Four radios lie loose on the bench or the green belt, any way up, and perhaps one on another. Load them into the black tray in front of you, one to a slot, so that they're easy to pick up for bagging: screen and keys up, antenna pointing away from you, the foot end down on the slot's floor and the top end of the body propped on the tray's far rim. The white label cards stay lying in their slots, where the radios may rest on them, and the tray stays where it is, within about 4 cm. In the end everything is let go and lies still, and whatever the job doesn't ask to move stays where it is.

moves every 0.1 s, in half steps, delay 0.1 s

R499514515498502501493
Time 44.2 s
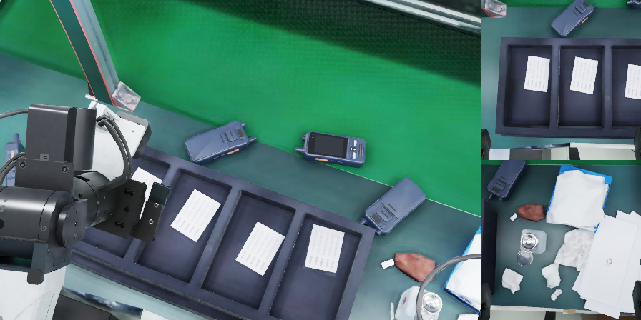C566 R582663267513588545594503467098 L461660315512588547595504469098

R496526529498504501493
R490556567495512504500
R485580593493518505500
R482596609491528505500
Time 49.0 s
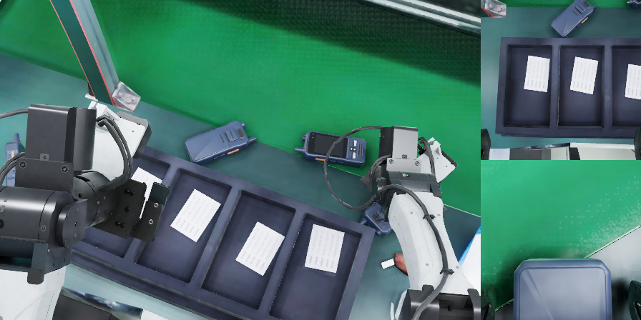C566 R574735335536587533565502424092 L461660315512588547595504469098

R501498504
R499498504
R501498504
R501498504
R501498504
R499498504
R499498504
R499498504
R499498504
R499498504503500501460 L500500500500500500494
R499498504503500501460 L500500500500500500494
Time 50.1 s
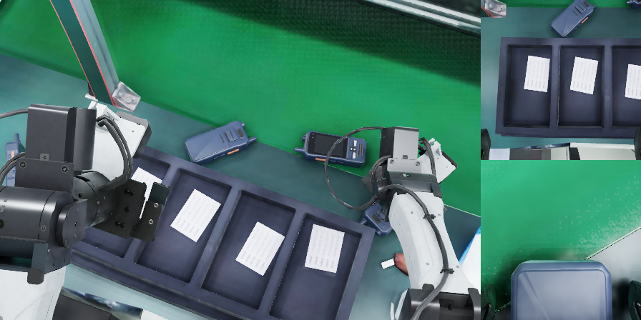C566 R575735335536587533565502424082 L461660315512588547595504469097

R499498503503500501463
R499500498500500500480
R499500498500500500480
R499500498500500500480
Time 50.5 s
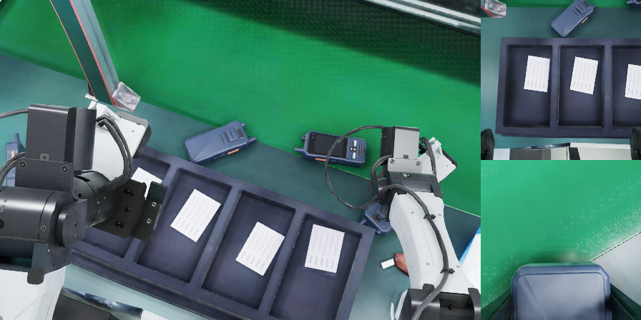C566 R575735335536587534565503424054 L461660315512588547595504469093

R501470515506500500490 L513508500505504496500
R504442528510500498490 L525516499512508491500
R509416542511500502490 L551526494527518480500
R513396553512500504490 L571530485538528469500
R497396550512498521490 L580534475542536463500
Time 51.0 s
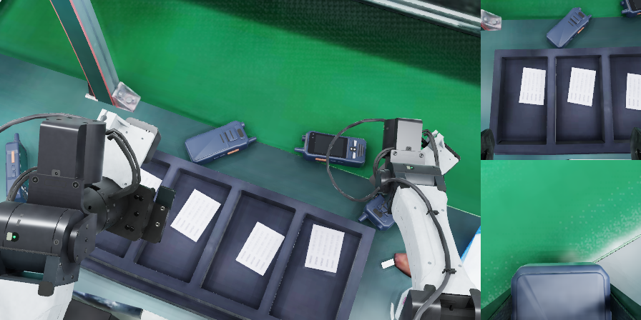C566 R575730338535587534565503424054 L465665317517582555594504465093

R478406540509494537490 L581538472543544461500
R449424523507492553490 L580540475542550463500
R426436514507492561490 L581540472543554465500
R407446502507494566490 L579536471544558469500
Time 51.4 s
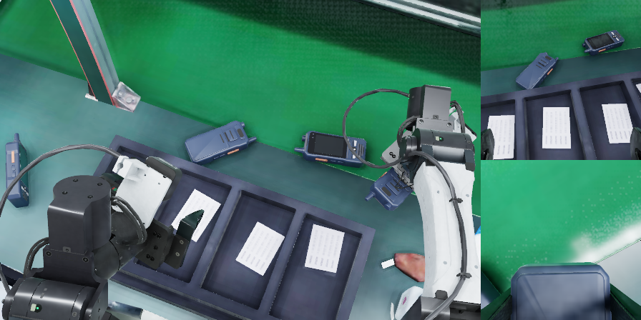C566 R573718341518593533565513425054 L476671316542557570586500448093

R395448493504496569490 L576534468543560472500
R389438481502498570490 L569530468542558476500
R386426473503500571490 L563530469540556481500
R383420464502502570490 L557532469537552484500
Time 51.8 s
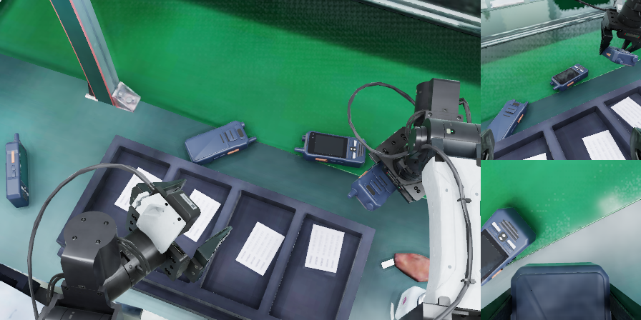C566 R559713337488595529559530425054 L487677314568528568569506428093

R379408455500502570490 L554534472534550488500
R376400441496502570490 L552540475527548492500
R374394440496502570490 L551540475525546493500
R369394439496502570490 L551532477528544494500
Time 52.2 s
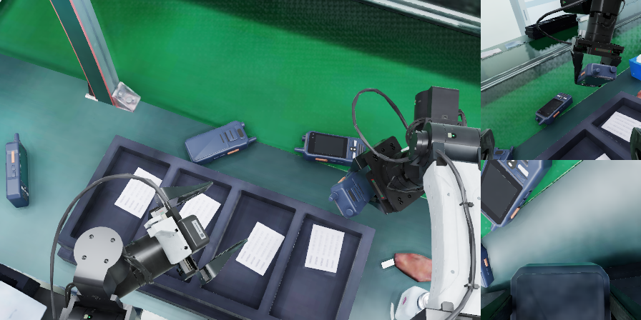C566 R545708330460588523545542421054 L494680313583507556554521418093

R362398437494500570490 L553528476528544496500
R370402441494500566490 L555522480527542499500
R380404444495500562490 L554514485527538499500
R404414454498500548490 L543506489523530500500
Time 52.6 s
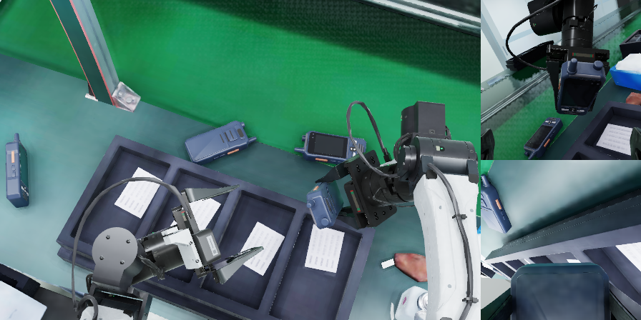C566 R529701322436575519531547417054 L502684311592495539538535414093

R424422462498500537490 L533496497517522500500
R447432472503500525490 L519486499515514499500
R463438480505500519490 L513484500513508500500
R473468484499498515490 L509488501509506501500
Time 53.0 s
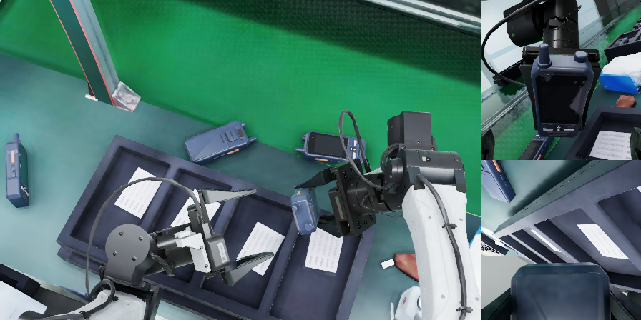C566 R522698319427566517523548415054 L506686310595493530530540413093

R476494487491498512490 L507486502508506499500
R478494487493498511490 L507486502508504499500
R479494489493498511490 L507488502506504500500
R479490489495498510490 L505488502506504500500
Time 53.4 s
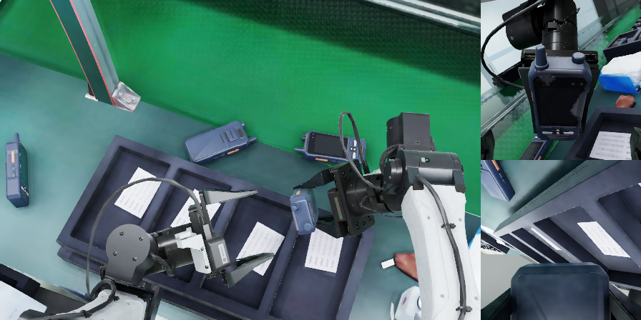C566 R521698319426565517522547415054 L506686310595493529529541413093

R477488489495498510490 L505486502506504500500
R477486489495498510490 L505486502506504500500
R479486489495498510490 L505486502506504500500
R479486489495498510490 L505486502506504500500
R479486489497498510490 L506486504506504500500
R477486489497498510490 L505486502506504500500
R477486489497498510490 L505486502506504500500
R479486489497498510490 L505486502506504500500
R479486489497498510490 L505486502506504500500
R479486489497498510490 L505486502506504500500
R479486489497498510490 L505490502506504500500
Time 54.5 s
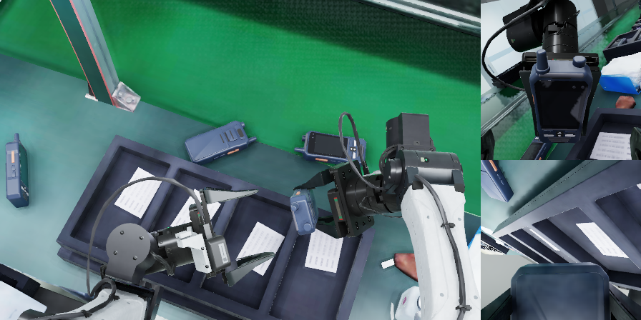C566 R521698319426565516522546414054 L506685310596492528529541414093

R479486489497498510490 L503494501
R479484490499498509490
R485484493500498506490
R490484495
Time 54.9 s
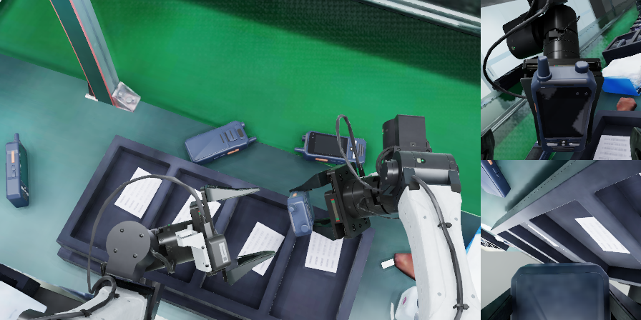C566 R519698318424564514521545413054 L507684310596492527528543414093

R495486498
R497486497
R497486497
R497486497
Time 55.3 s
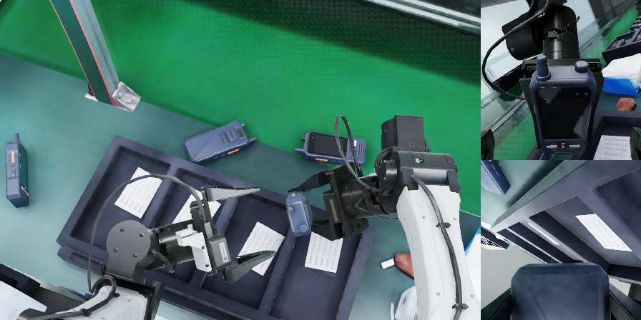C566 R519698318424563514521545413054 L507684311596492527528543414093

R497486497
R497486497
R497488497
R497486497
R497488497
R497488499
R497488499 L520500503
R497488499 L541502506501502497500
R497488499 L560500514
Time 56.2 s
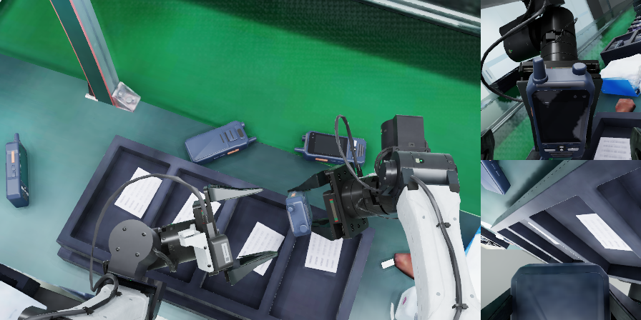C566 R519698318424563514521545413054 L509684310597491524526544414093

R497488499 L566498525497494497500
R497488499 L552494526499490498500
R497488499 L530498525497488499500
R497488499 L510504522496488499500
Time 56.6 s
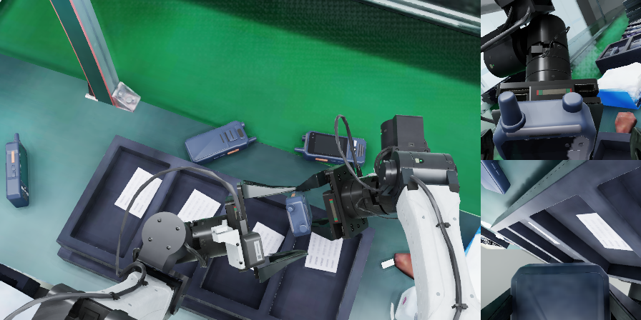C566 R519698317423563514521545413054 L519683311597490521523544413093

R499488498 L504506516496490499500
R500488500 L500506513496492501500
R500490500 L500504511496494501500
R500488500 L499504509
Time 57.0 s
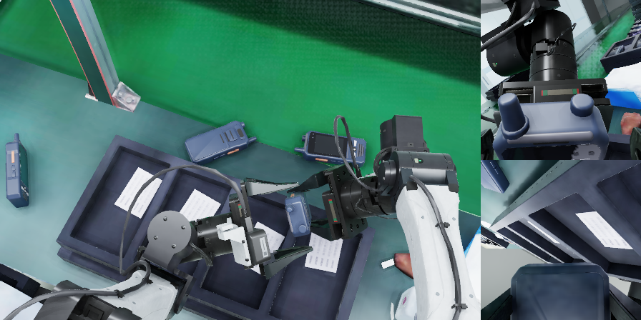C566 R518698317423563514521545413054 L520683312597490523525544414093

R500490500 L499502509
R500490500 L498502507
R500488500 L498502507
R500490500 L498502507
R500490500 L498502507
R500490500 L498502507
R500488500 L498500507
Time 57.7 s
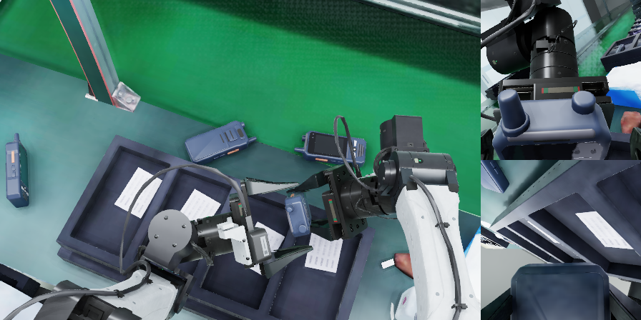C566 R518698317423563514521545413054 L520684313597491524526544414093

R500490500 L499500504
R500490500
R500490500
R500490500
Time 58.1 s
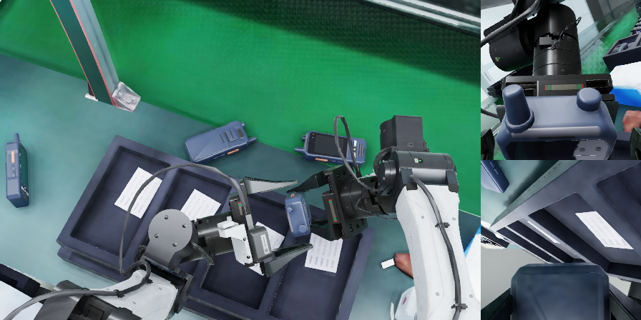C566 R518698317423563514521545413054 L520684313596491525527543414093

R500490500
R500490500 L500498500500500500460
R500488500 L500498500500500500460
R502490499 L499498498500500500463
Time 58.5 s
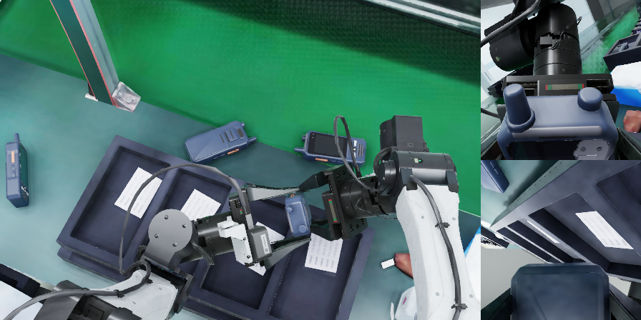C566 R518698317423563514521545413054 L520684313596491526527543414063

R501490502 L499498498500502500480
R500490500 L499500498500502500481
R501490502 L501500497500502500481
R500490500 L501500497
R500490500 L501500497
R500490500 L501500496
R500490500 L499500498
R500490500
R500490500
R500490500
R500492500
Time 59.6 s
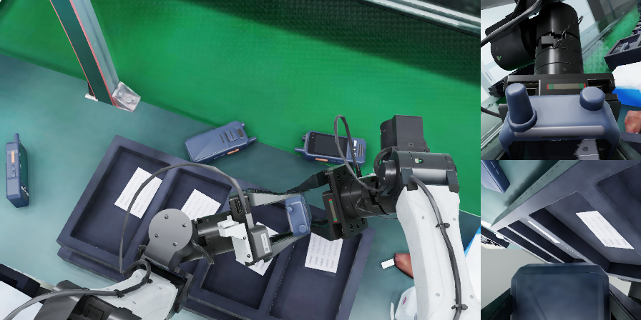C566 R519698317423563514521545413054 L520683314596490526527543414054

R500494500
R500494500 L499502496
R500494500 L499502498
R500496500
R500496500
R500496500
R500496500
R500496500
R500496500
R500496500
R500496500
R500496500501500502540 L501504497
R500496500501500502540 L501504497
